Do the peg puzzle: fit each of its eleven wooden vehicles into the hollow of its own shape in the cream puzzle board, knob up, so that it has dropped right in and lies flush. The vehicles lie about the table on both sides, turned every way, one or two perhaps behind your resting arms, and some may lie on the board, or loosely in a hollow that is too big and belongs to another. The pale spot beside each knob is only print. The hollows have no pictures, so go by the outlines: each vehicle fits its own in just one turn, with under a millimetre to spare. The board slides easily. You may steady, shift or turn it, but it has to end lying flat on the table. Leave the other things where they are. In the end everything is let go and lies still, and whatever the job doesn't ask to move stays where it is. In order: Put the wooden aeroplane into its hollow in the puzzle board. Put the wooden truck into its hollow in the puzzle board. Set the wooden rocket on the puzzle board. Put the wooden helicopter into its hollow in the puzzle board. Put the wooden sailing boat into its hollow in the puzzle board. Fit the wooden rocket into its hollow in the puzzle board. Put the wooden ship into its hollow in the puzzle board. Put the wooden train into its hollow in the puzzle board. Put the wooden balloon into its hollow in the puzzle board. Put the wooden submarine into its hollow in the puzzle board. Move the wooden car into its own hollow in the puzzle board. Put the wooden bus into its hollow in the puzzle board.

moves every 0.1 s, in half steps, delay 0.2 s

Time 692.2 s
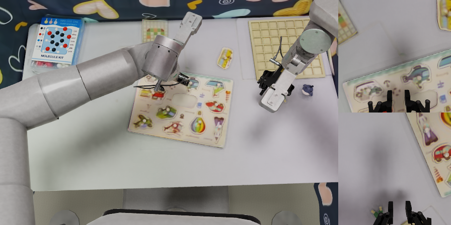C573 R565691323486597482420500560022e605589273 L500695338512596525589501455022e422621288

R476500535501524499500 L436472516
R475500537501526499500 L434474516
R473500535501526499500 L432476517
R475500534501524499500 L434478519
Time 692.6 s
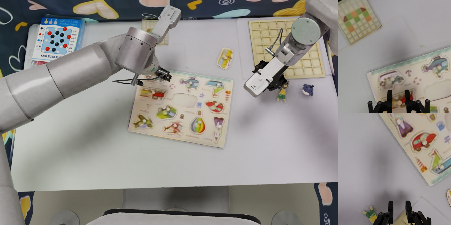C573 R561691330484598485433501575022e602590276 L486691340512596525589501455022e411618285

R473500535501526499500 L431478519
R475500534501526499500 L432480517
R475500534503524500500e473498518 L431484519
R473502535503526500500e470498518 L431488519e463472477
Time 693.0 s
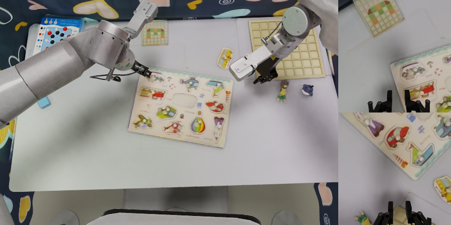C573 R557692336483598489449501586022e598591279 L472688342512596525589501455022e402615280

R479502535500524497500 L432490517e466470477
R475504537500526497500 L428494521
R470506538501530499500 L429500523501500499500
R472504531500524500500 L445502519
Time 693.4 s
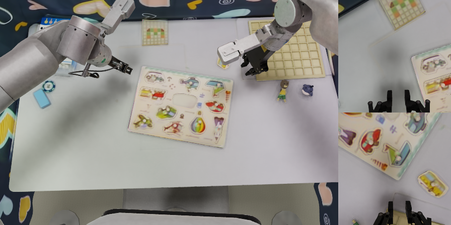C573 R553692343482598493467500594022e593592282 L459687345513596525589500454022e395612275

R473506533500526500500 L460506517e490480493
R470510535501528499500 L475510514e496474501
R473510530501522499500 L476506516
R476510521500520500500 L487498513
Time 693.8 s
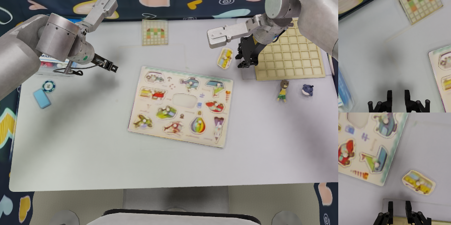C573 R548694350482598497487500599022e587594285 L450690347514596524589499454022e392610272

R480510520500520500500 L497494508
R482508516500518500500 L501492507e503478506
R483508514500514500500 L501492507e503472506
R486506511500510500500 L500490508
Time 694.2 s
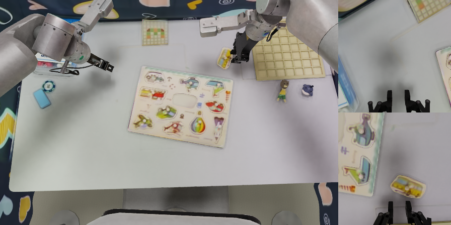C573 R545696355482598500502500600022e583597287 L447691348513596524589499455022e392608273

R486506509500516500500 L504492507
R486508509500522500500 L503496503
R487510507500524500500 Le504476507
R489506506500516500500 Le504472507
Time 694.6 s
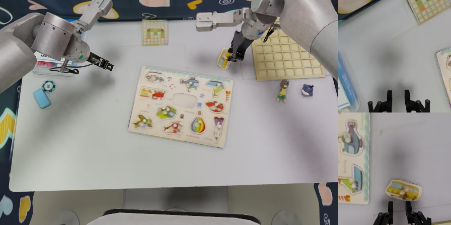C573 R544697357483599502513500599022e581599288 L447690349513596525589500455022e392606273

R492502500 L497496503
R493498501
R494498500
R494498500
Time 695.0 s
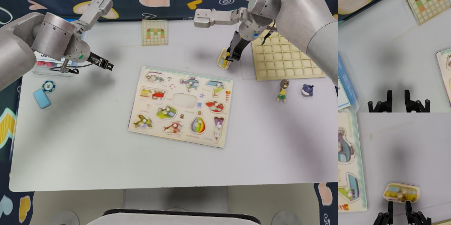C573 R543699358484599504523500597022e580601288 L447690349513596526589500454022e392603274

R494498500
R494498500
hold
hold
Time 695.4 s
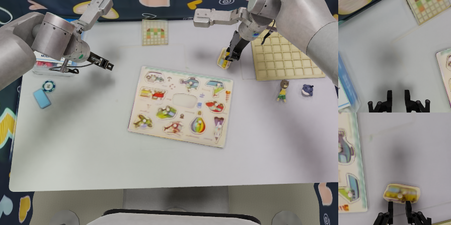C573 R542699358484599504523500597022e580601288 L447690349513596526589500454022e392603274

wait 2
R499514504
R499524507
R497526503
R497522500
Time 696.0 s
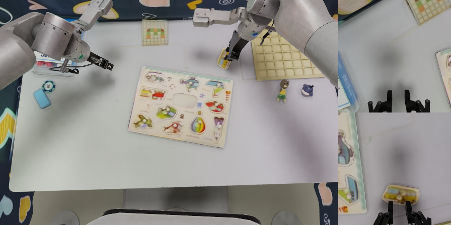C573 R542700359483599504523500597022e579602289 L447690349513596526589500454022e392602274

R499520501
R499518501
R499516501
R499516501
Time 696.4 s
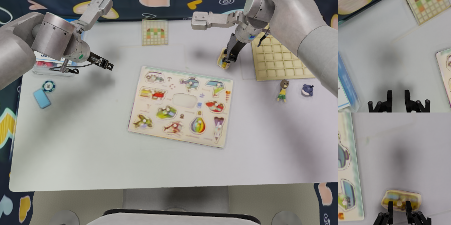C573 R541704359483599504523500597022e576605289 L447690349513596526589500454022e392602274

R499516501
R500512500500500500495
R501506499500500500495
R503502500500500500495
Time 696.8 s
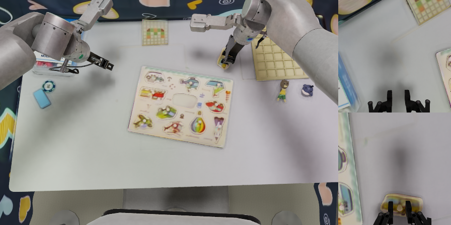C573 R541706359483598504523500597021e575607289 L447690349513596526589500454022e392602274

R501502501500500500495
R501502501500500500495
R500502500500498500495
R500500500500498500495
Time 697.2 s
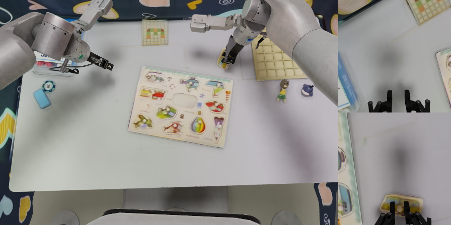C573 R541707359483599504523500597015e575607289 L447690349513596526589500454022e392602274

R503500500500500500495
R503500500501500499495
R503500500501500499495
R503500500500500500495
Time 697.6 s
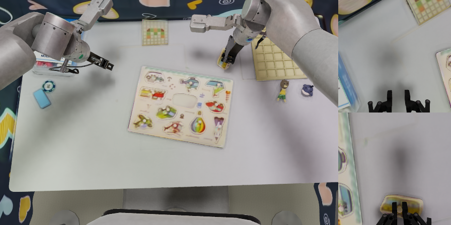C573 R540707359483598504523500597009e575607289 L447690349513596526589500454022e392602274

R503500500500500500495
R501500501500500500508
hold
hold
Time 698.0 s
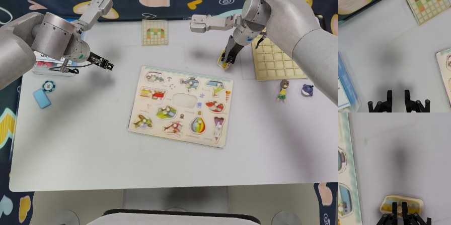C573 R541707359483598504523500597009e575607289 L447690349513596526589500454022e392602274

hold
hold
R499484499500500500490
R499466499
R499458499500486500492
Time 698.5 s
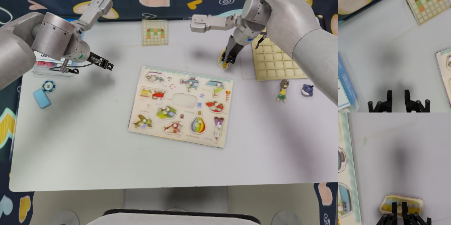C573 R541707359483598504523500597009e575606289 L447690349513596526589500454022e392602274

R497460497500470500492
R489468489499464499492
R480474480499462499492
R472476475499462499492
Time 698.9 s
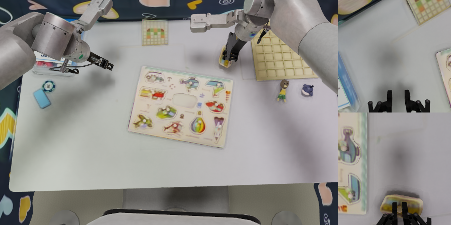C573 R540700357483599500509501600009e576602289 L447690349513596526589500454022e392602274

R472476472499462499492
R470478470500462497492
R470482470500462497492
R469486469499462499492
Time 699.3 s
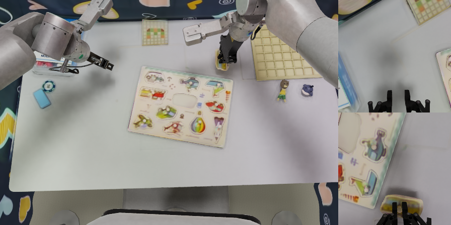C573 R535696352485599495482502598009e575598290 L447690349513596526589500454022e392602274

R469488469499462499492
R469490466499462499492
R469492466499462499492
R469494466500462497492
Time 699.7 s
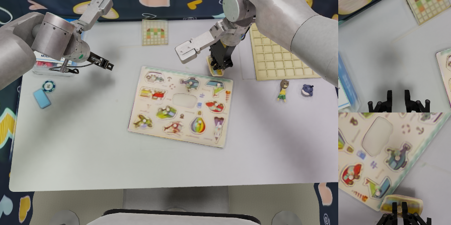C573 R530694346488599490456504590009e574595290 L447690349513596526589500454022e392602274

R469496466500462497492
R466498466500462500492
R467500468500462500492
R469502466500462497492
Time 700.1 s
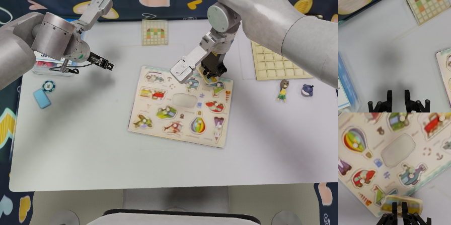C573 R524693339493599487433505574009e571592291 L447690349513596526589500454022e392602274

R467502465500462497492
R466504466501462499492
R467506468501462499492
R469510466500462497492
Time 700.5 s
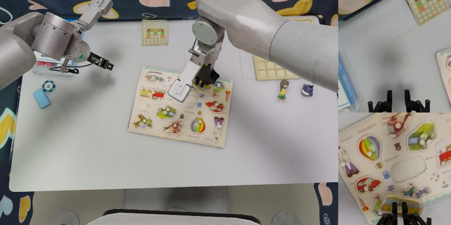C573 R518694332498599486416506554009e568591291 L447690349513596526589500454022e392602274

R469512466500462497492
R479508479500478500492
R483508483500478500492
R484510484501474499492
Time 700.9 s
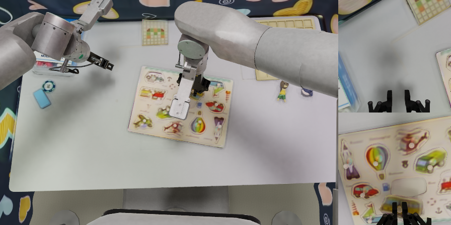C573 R513696326503599486405507531009e563590292 L447690349513596526589500454022e392602274

R484510482500478500492
R489512486500474500492
R493512490500468497492
R491508492500478497492e496516501
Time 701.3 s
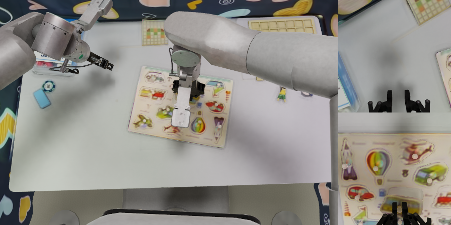C573 R510698323506599488401507515009e561591292 L447690349513596526589500454022e392602274

R494510497500494500492e504520501
R493512499
R496514501
R496514501
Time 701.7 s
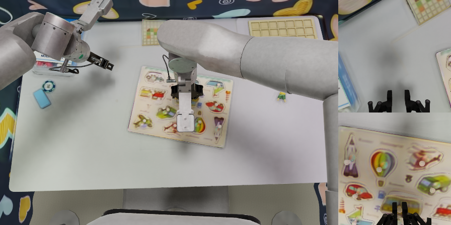C573 R510700322509599488400509503009e559593292 L447690349513596526589500454022e392602274

R496510499
R497506500
hold
hold
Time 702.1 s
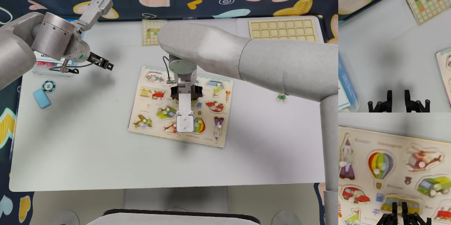C573 R509703322508599488400508503009e559595292 L447690349513596526589500454022e392602274

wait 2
R499504507500498500508
R499510513
R499508510
R499508501
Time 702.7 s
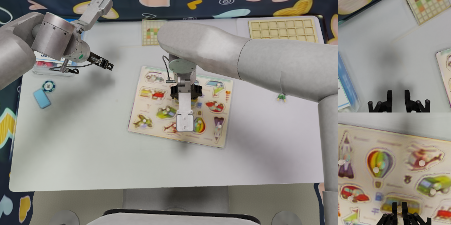C573 R509703323508599488400508503009e559595292 L447690349513596526589500454022e392602274

R500508500e508514500
R499506499e508514500
R493502496
R494500497
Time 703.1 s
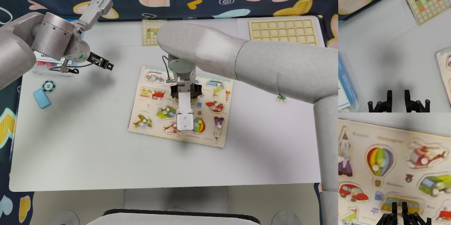C573 R509705324509599489400509502009e558597292 L447690349513596526589500454022e392602274

R494500497
R494502497
R494504497
R494506497
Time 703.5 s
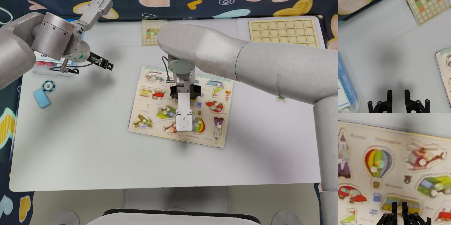C573 R509705323508599489400509502009e558598292 L447690349513596526589500454022e392602274

R494508497
R496508496
R496506496
R497506494
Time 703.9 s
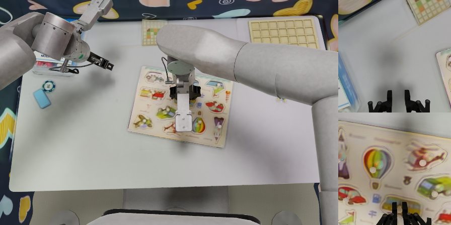C573 R509706323509599489400509502009e558599292 L447690349513596526589500454022e392602274

R497506494e508510500
R496506496e508510500
R497506494
R497504494
R497504494
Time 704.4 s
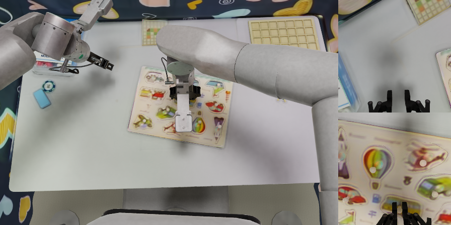C573 R509706323509599489400509502009e558600292 L447690349513596526589500454022e392602274

R497504494
R497504494
R497504494500502503514
R497504494500502503513
R499502496499500501510
R497502497
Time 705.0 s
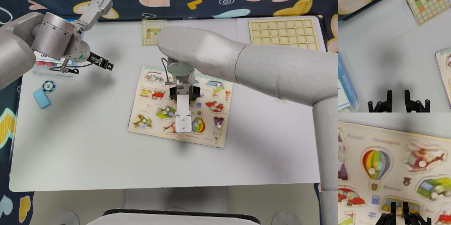C573 R509707323508599489400508503015e559600292 L447690349513596526589500454022e392602274

R497502497
R496502496
R496502496
R496486496
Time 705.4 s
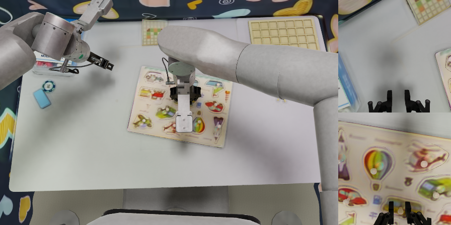C573 R509707323508599489400508503020e559600292 L447690349513596526589500454022e392602274

R496470496
R496458507500500503500
R496450518500502506500
R493434530
R492418540500500506500
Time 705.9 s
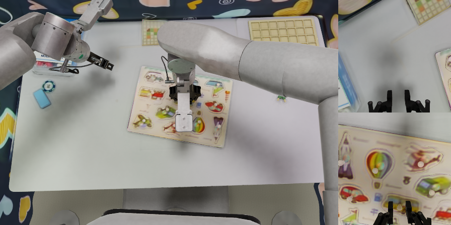C573 R508702322507599488400507502022e560597292 L447690349513596526589500454022e392602274

R487410550500500506500
R486412551500500506500
R483420551e472460497
R483426548503500506500e467460496
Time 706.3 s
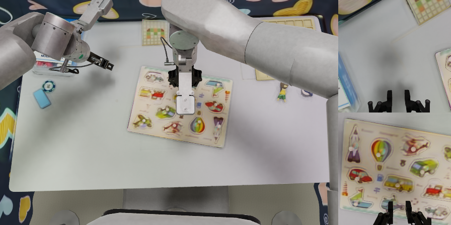C573 R507687329504599485400505502022e560591292 L447690349513596526589500454022e392602274

R493446544503500503500
R494462537501502504500
R496482518
R496492507e490492499
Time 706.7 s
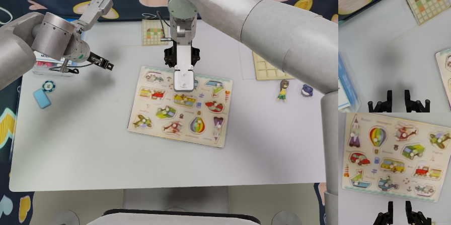C573 R505675337501599485400501502022e555586292 L447690349513596526589500454022e392602274

R497496500e490492499
R501496504
hold
hold
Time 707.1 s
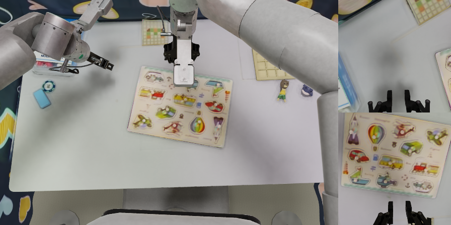C573 R504674338499599485400500502022e554586291 L447690349513596526589500454022e392602274

hold
hold
hold
hold
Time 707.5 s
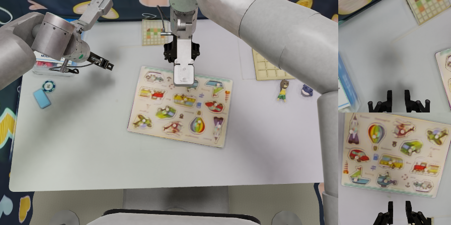C573 R504673338499599485400500502022e554586291 L447690349513596526589500454022e392602274

hold
hold
hold
hold
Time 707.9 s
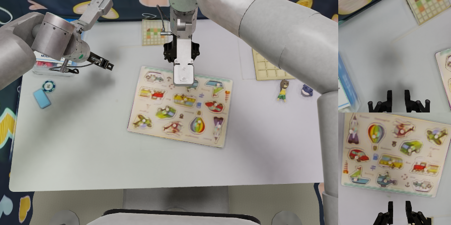C573 R504673339499599485400500502022e553585291 L447690349513596526589500454022e392602274

hold
hold
hold
